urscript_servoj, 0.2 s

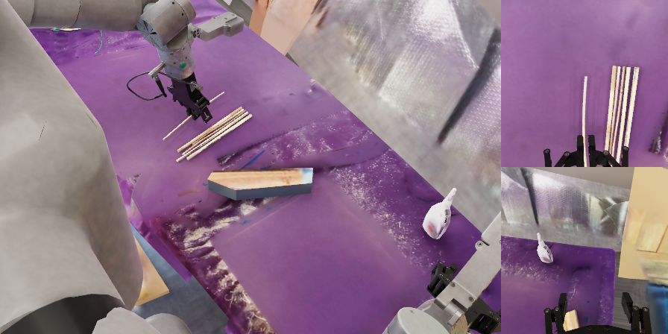R joints -13 7 -2 -106 5 38 7, 457 -223 211, 80 12 -59, 14 -99 -2, 70. L joints -30 44 51 -57 -89 49 25, 421 395 35, 15 3 -99, 20 -98 0, 6. Camera 10 -340 940, 37 49 -79, 80 -60 0
servoj([-0.2319, 0.1207, -0.0292, -1.8535, 0.0820, 0.6707, 0.1171]) # right
rq_move(0) # right
servoj([-0.5152, 0.7715, 0.8875, -0.9983, -1.5563, 0.8594, 0.4368]) # left
rq_move(234) # left

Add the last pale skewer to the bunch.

servoj([-0.5498, 0.7353, 0.9201, -0.9645, -1.5111, 0.8685, 0.4014]) # left
rq_move(255) # left
